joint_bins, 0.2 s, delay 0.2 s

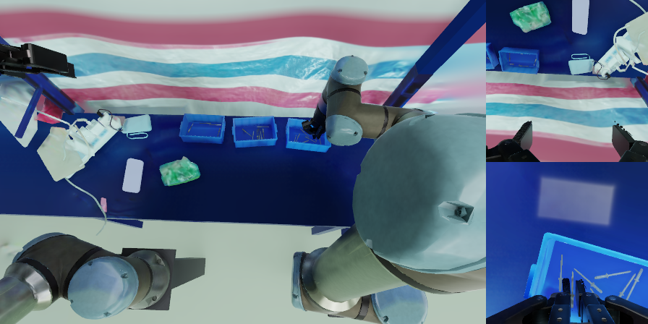R joints 82 -76 126 -140 -90 -16, 468 -228 19, -1 0 -100, -16 99 0, 9. L joints 73 -127 111 -103 -83 -16, 369 364 433, 49 0 -87, -2 100 -2, 88. Camera 74 -5 768, 36 4 -93, 3 -100 -3

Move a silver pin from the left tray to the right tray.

128 126 127 131 128 128 27 128 128 128 128 128 128 255
